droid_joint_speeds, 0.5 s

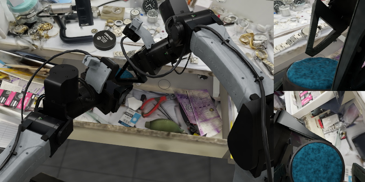R joints 29 108 103 -63 -50 -26, 307 84 237, -15 79 -60, 86 -19 -48, 80. L joints -12 48 29 0 22 7, 292 102 213, 78 -55 -31, -58 -82 1, 68. Camera -121 0 779, 56 7 -82, 14 -99 1

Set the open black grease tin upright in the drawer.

[0.00, 0.00, -0.01, 0.01, -0.01, 0.00, 0.43, 0.00, 0.00, 0.00, 0.00, 0.00, 0.00, 0.42]
